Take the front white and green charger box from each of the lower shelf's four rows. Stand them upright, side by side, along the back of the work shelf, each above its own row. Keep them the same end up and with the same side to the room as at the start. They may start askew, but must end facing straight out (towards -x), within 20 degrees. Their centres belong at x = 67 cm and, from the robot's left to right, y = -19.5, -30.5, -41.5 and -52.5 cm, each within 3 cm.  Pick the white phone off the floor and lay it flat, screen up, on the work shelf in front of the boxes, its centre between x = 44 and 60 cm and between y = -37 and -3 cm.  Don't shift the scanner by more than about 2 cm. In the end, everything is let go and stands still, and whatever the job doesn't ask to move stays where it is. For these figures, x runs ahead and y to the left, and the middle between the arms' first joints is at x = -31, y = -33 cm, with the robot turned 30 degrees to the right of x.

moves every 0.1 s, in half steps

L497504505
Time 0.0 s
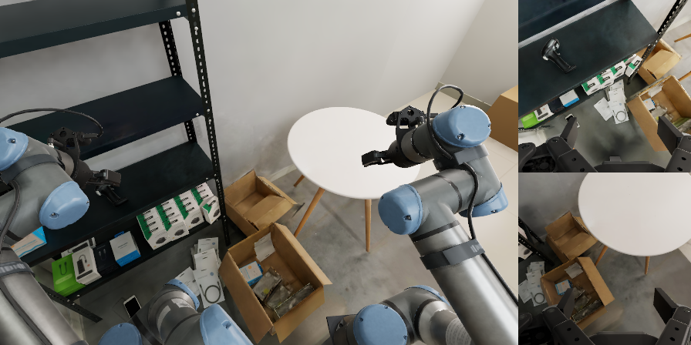C549 R588643379498586552600500504088 L390648365497589546600500506088

L489518518501504498500
L475540539501510498500
L464566559501518496500
L455590575502522494500
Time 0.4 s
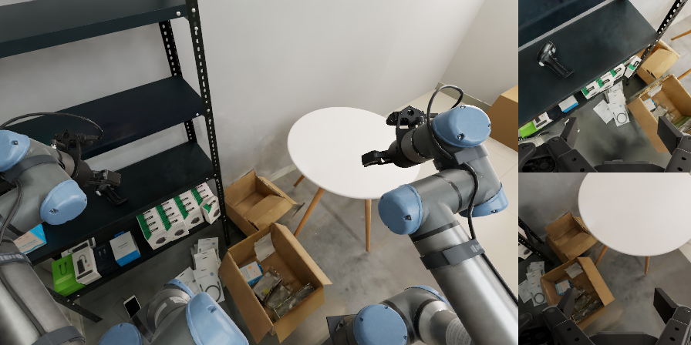C549 R588643379498586552600500504088 L385656372502589546600498499088

L455614585504526493500
L456638590504528493500
L464658590506532493500
L476678585506534491500
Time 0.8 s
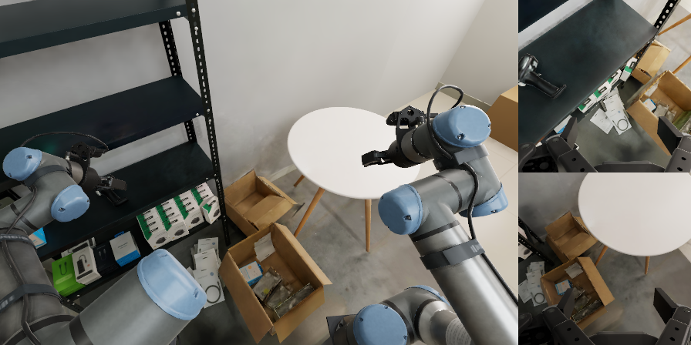C549 R588643379498586552600500504088 L378682388515587547598494481088

L490692576509536490500
L508702562511536488500
L527706546513536489500
L546704529513534489500
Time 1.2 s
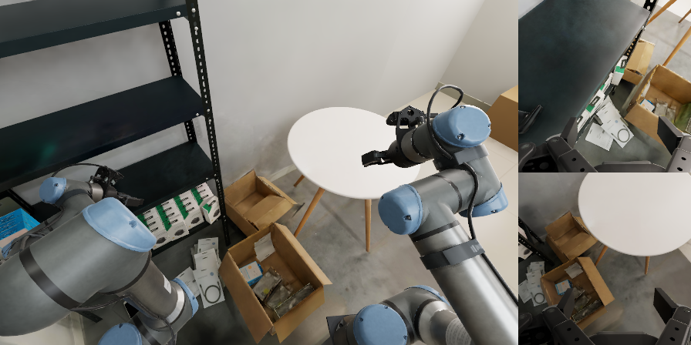C549 R588643379498586552600500504088 L378713399529583548592490461088

L563696510515534490500
L578682496517532490500
L588664482517530490500
L594644471517526490500
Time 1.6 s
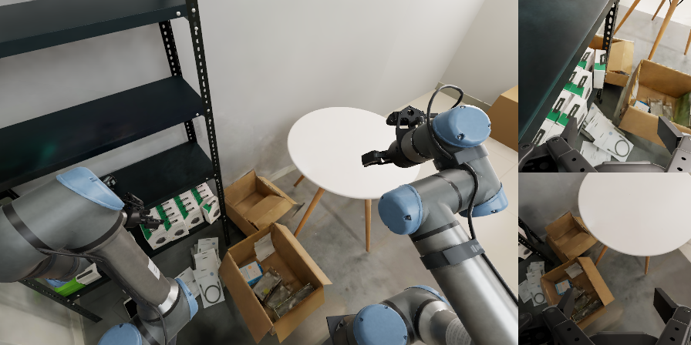C549 R588643379498586552600500504088 L391747399544575549581490443088

L597622461517524492500
L596600459517522492500
L587578459516518494500
L579560461514516493500
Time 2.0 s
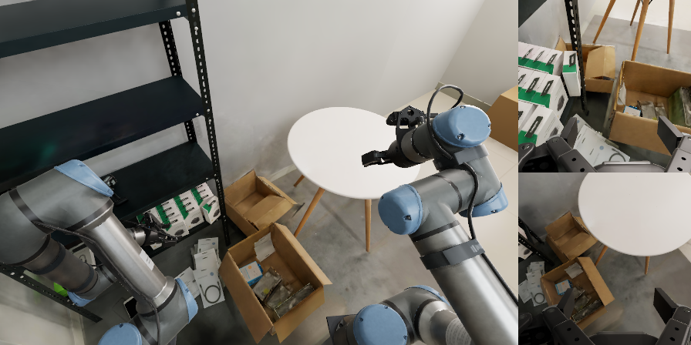C549 R588643379498586552600500504088 L410768391555567550571493430088

L565542465512512495500
L548528473507510496500
L529516485505504497500
L514508493
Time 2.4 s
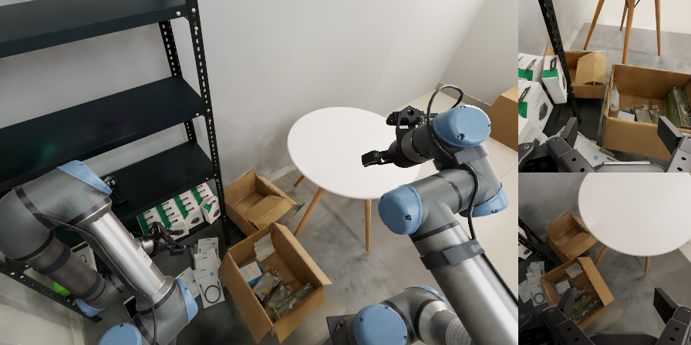C549 R588643379498586552600500504088 L418773387559563550567495426088

L504502499
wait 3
L493504511501500502500
L473518538506500508500
L448538581514502516500
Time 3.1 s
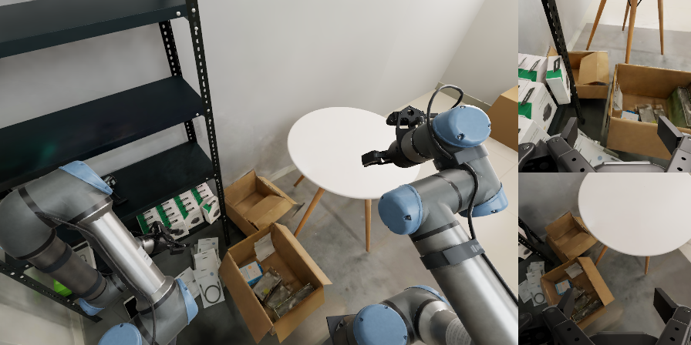C549 R588643379498586552600500504088 L415775391557564551567499426088

L429560620523502523500
L425572646530502527500
L432582656534502528500
L449584654538502527500
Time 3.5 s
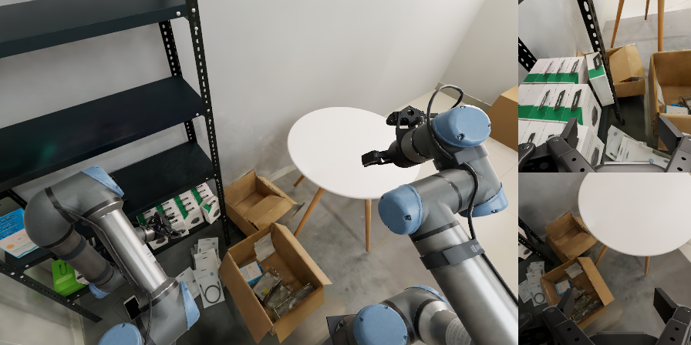C549 R588643379498586552600500504088 L403786413549562561565520427088

L471584641539502525500
L489576619538502522500
L504566594532502519500
L512552565526502513500
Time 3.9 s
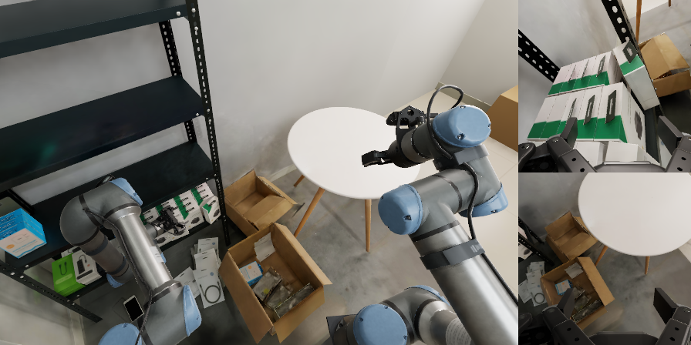C549 R588643379498586552600500504088 L400801437541552575559548435088

L513534538516502508500
L506516516507502504500
L501504504
hold
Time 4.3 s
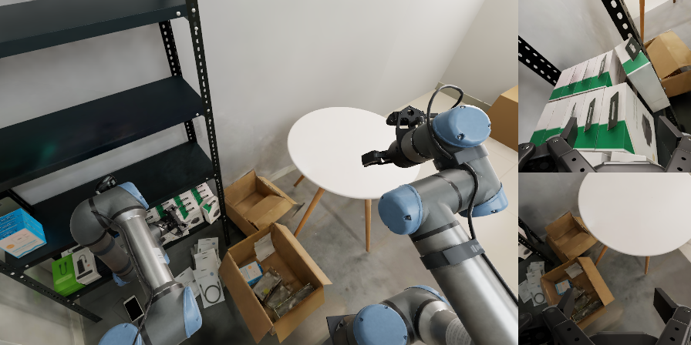C549 R588643379498586552600500504088 L402804441540549577557553437088

hold
hold
L505508505500500500467
L511514513500498500467
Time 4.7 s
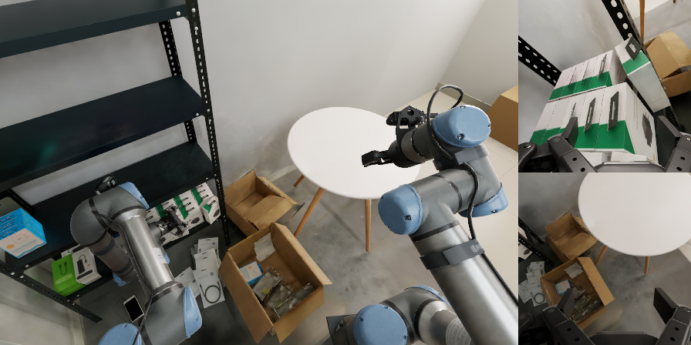C549 R588643379498586552600500504088 L401804441540549577557553437086

L518520517500498500469
L518518517500498500486
L518520517
L518518517
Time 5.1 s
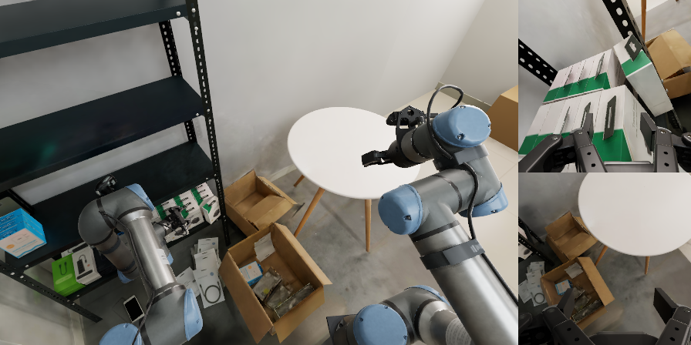C549 R588643379498586552600500504088 L404807444540549578558553438055

L518520517
L518520517
L512516511
L507512506
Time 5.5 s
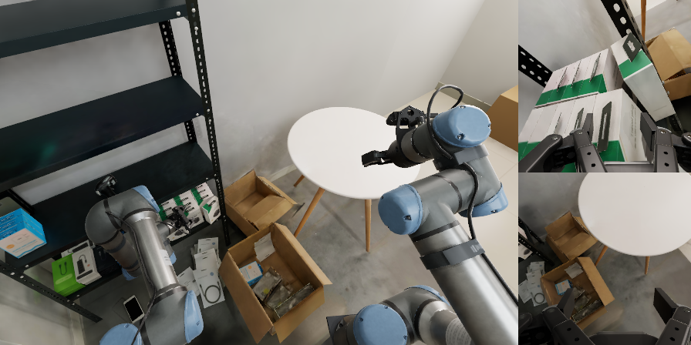C549 R588643379498586552600500504088 L407811447540549578558553437055

L500508500
L500510500
L503506497
L504504493
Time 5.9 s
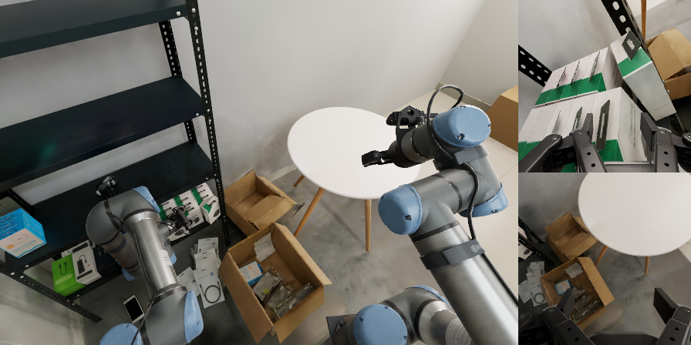C549 R588643379498586552600500504088 L407812447539549578557553438055

L508504486
L511504482
L514504479
L514506477
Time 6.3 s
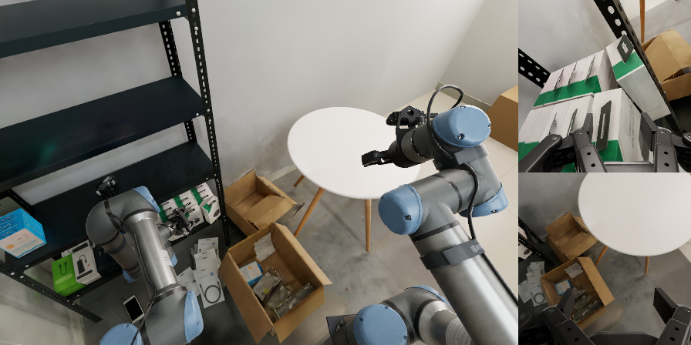C549 R588643379498586552600500504088 L409811445539548578557554438055

L515506475
L514506477
L511506482
L510508484
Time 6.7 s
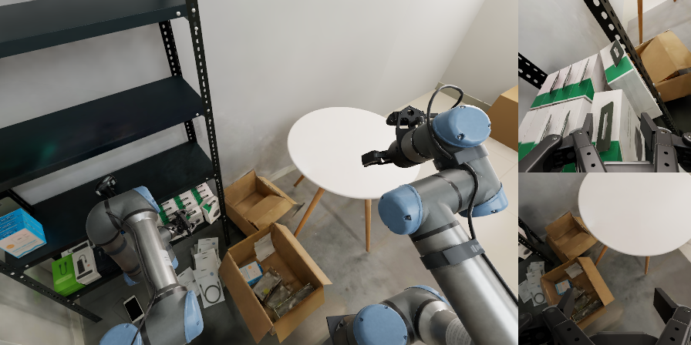C549 R588643379498586552600500504088 L411811442539548578557554438055

L510508484
L513508483
L511508482
L510508484
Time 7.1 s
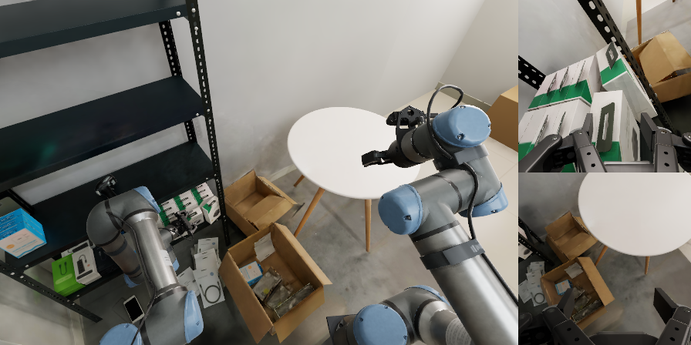C549 R588643379498586552600500504088 L412811439539548578557554438055

L510508484
L509508488
L509510488
L507510487
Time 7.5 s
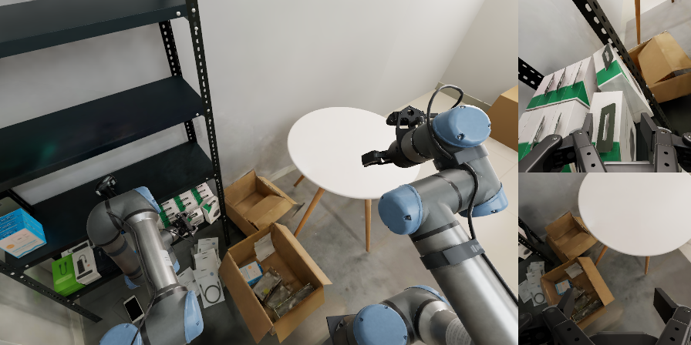C549 R588643379498586552600500504088 L413811438539548578557554438055

L507510487
L507510487
L507510489
L507510489
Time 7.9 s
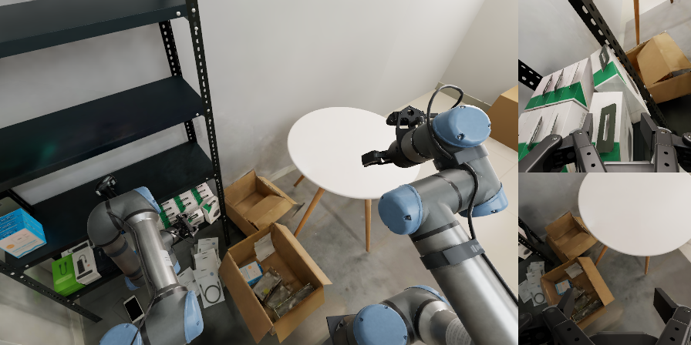C549 R588643379498586552600500504088 L414811437539548578557554438055

L507510489
L505510489
L505510489
L504510491
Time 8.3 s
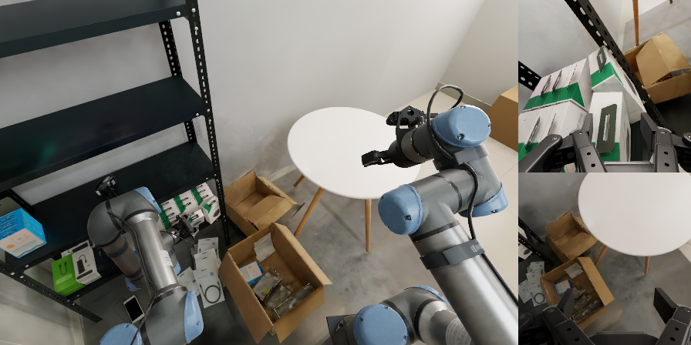C549 R588643379498586552600500504088 L415811436540548578557554438055

L504506493505498505500
L504502493512498511500
L504498493516500517500
L503494495516500517500
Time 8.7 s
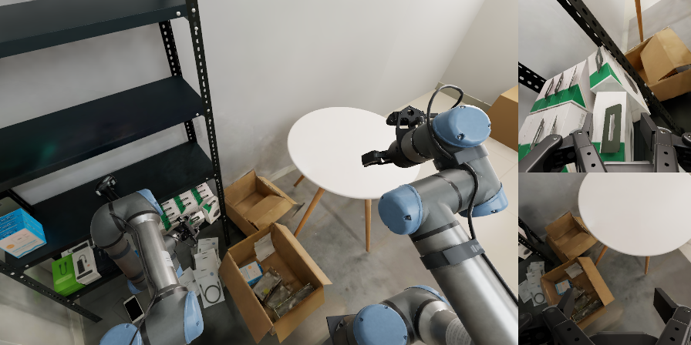C549 R588643379498586552600500504088 L415811434536545582553562442055

L503496497512500511500
L501500498505500503500
L500500500
hold
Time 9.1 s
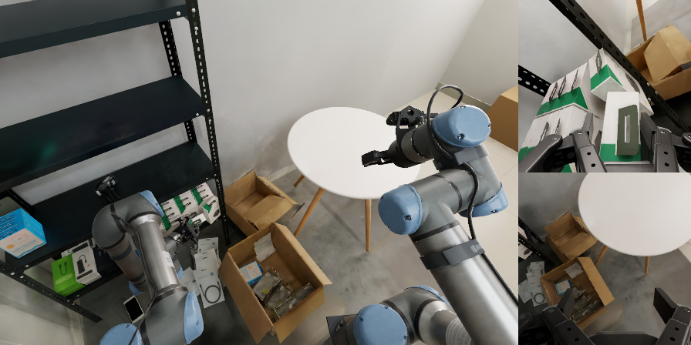C549 R588643379498586552600500504088 L416811434535543583551565445055

hold
hold
L499504496501508496500
L496508491503518490500
L495512486504524486500
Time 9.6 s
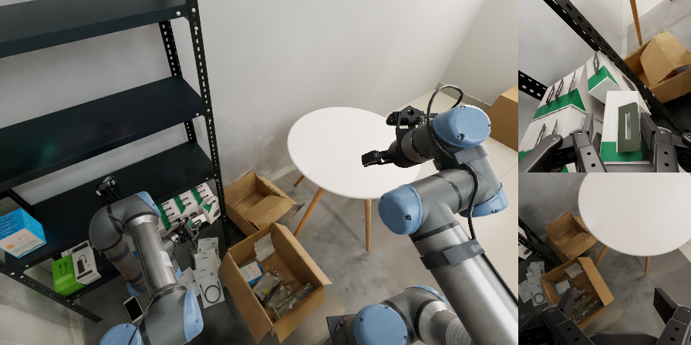C549 R588643379498586552600500504088 L415812433542541581550564442055

L495512486504524486500
L495512486504524486500
L493512486504524486500
L496508491503516490500
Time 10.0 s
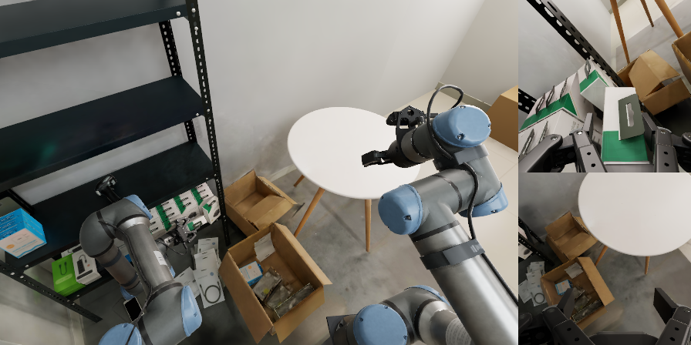C549 R588643379498586552600500504088 L415814431557535575546561436055

L498508491502514492500
L498508491502516492500
L496508491502516492500
L497502497501508496460
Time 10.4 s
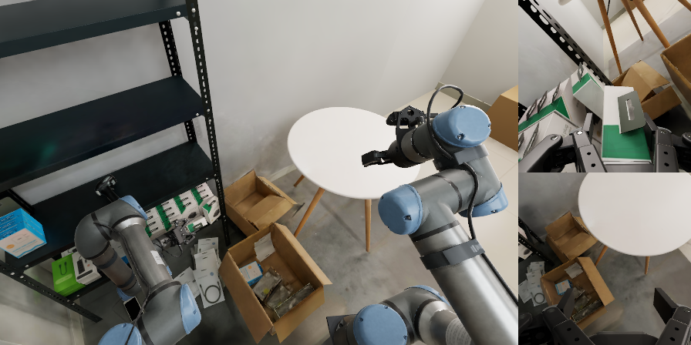C549 R588643379498586552600500504088 L414816429565532569543560432054

L498498501501502498460
L498498501500500500460
L498496501502500501460
L498498501502500501460
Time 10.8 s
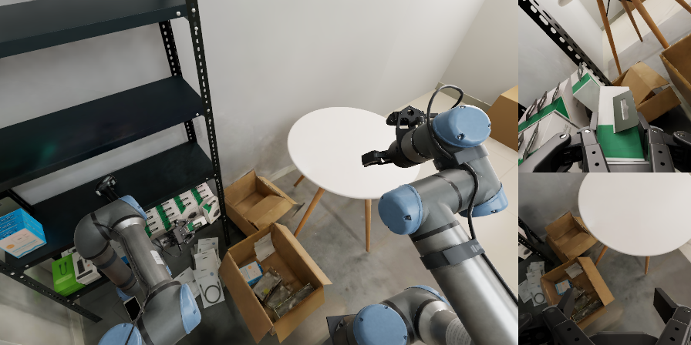C549 R588643379498586552600500504088 L414815429565532569543560432043

L500498500500500500460
L500500500
hold
hold
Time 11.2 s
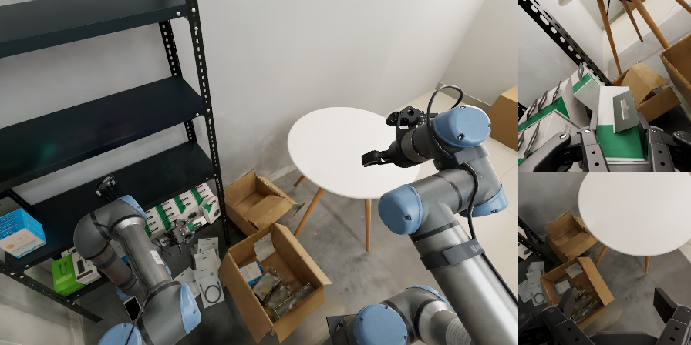C549 R588643379498586552600500504088 L414815429565532569543560432043

hold
L507492496
L513484489
L521478485
L521478485
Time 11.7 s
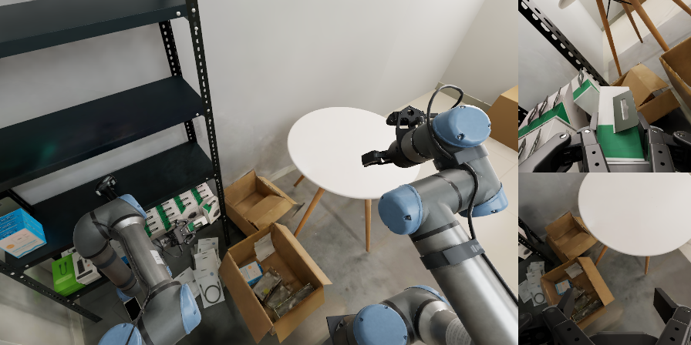C549 R588643379498586552600500504088 L416813427565532569543560432043

L515486491
L507494496
L500500500
hold
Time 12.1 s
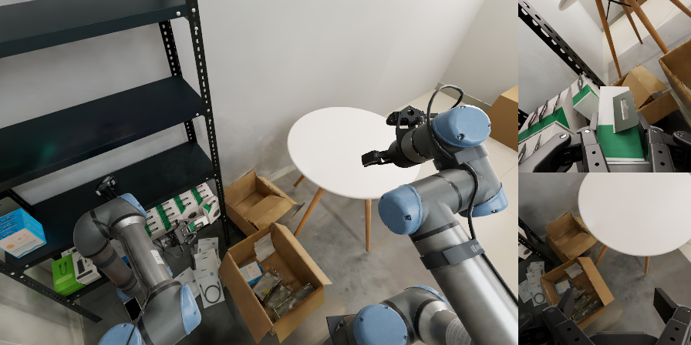C549 R588643379498586552600500504088 L417811427565532569543560432043

L503494495495498495490
L512474476483494485490
L525448453464486470490
L538422427450480456490
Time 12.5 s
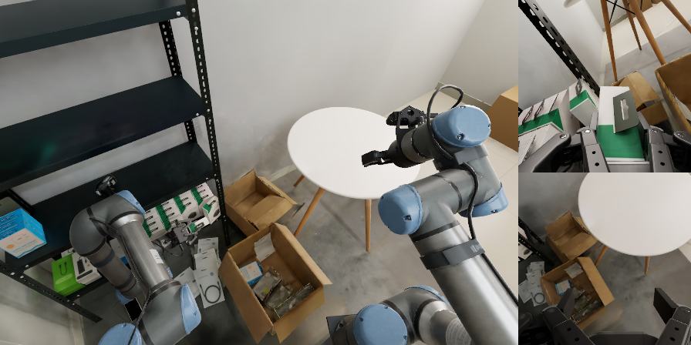C549 R588643379498586552600500504088 L421805421565533568553544428043

L549404409438476446490
L560392396434474443490
L565390393432474445490
L564398399439476449490
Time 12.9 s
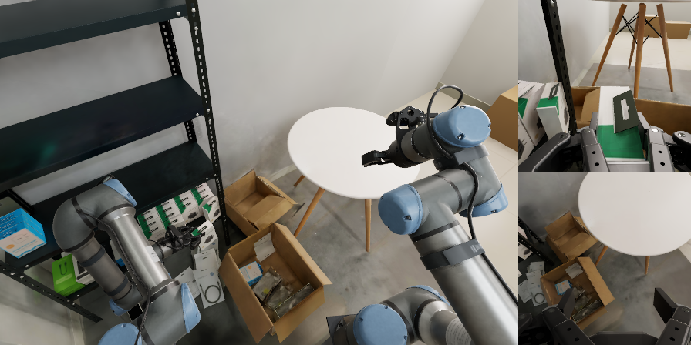C549 R588643379498586552600500504088 L432786403567537564571492430043

L553416417451482458490
L535444445470488473490
L517474475487494488490
L504494493
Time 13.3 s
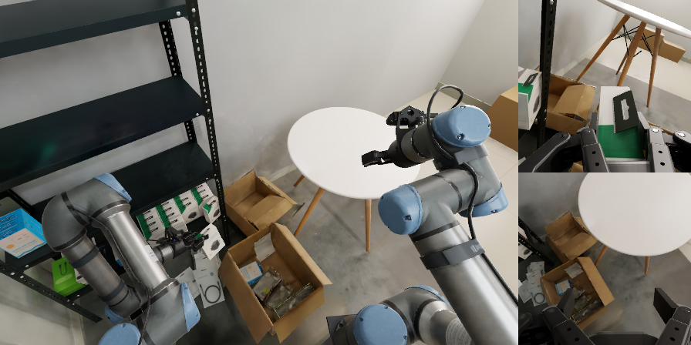C549 R588643379498586552600500504088 L438777394569538562573469438043

hold
hold
hold
L493494513
L475472547502500501490
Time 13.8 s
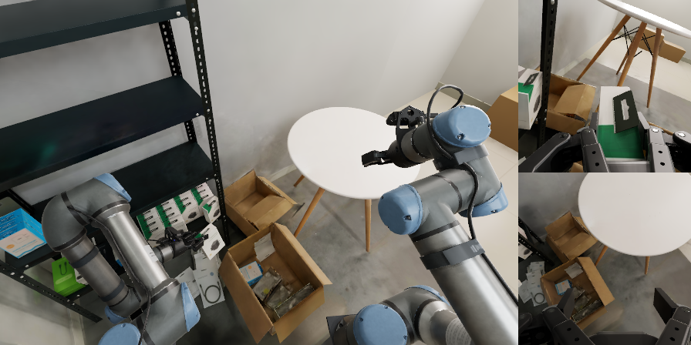C549 R588643379498586552600500504088 L437776395569538562573469439043

L450432596508500500490
L434382640514500502490
L430326666517502498490
L441276671517502498490
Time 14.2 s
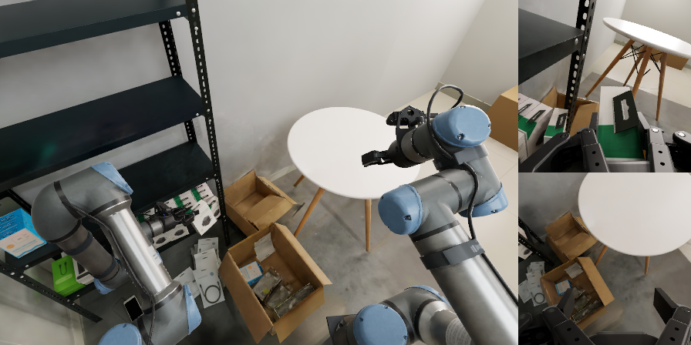C549 R588643379498586552600500504088 L425754420569533565573474436043

L460244653518504496490
L481240621515504498490
L497272584513506497490
L504342549509504498490
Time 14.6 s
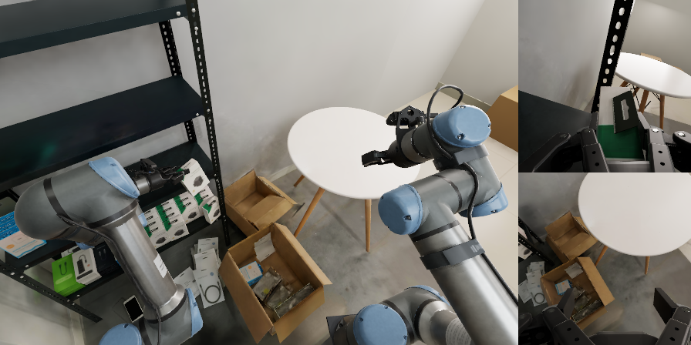C549 R588643379498586552600500504088 L421711440571526566570478432043

L505426520
L503480505
hold
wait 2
L493500511
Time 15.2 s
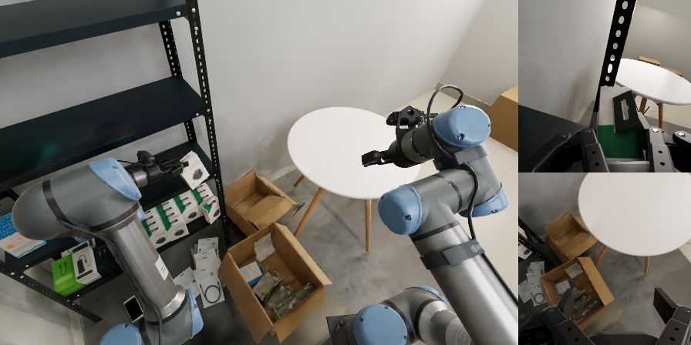C549 R588643379498586552600500504088 L422705442571525565570479432043

L474504535501500504490
L444510570502498509490
L415516602503498513490
L393520623505498514490
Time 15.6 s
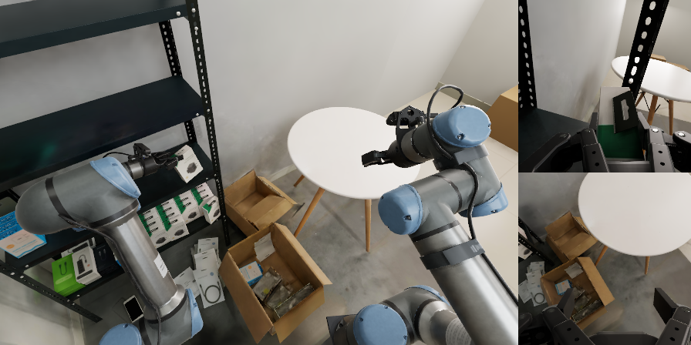C549 R588643379498586552600500504088 L414706452570527566571483432043

L382522632506498516490
L381522632506498516490
L383522624504500516490
L392520610504500516490
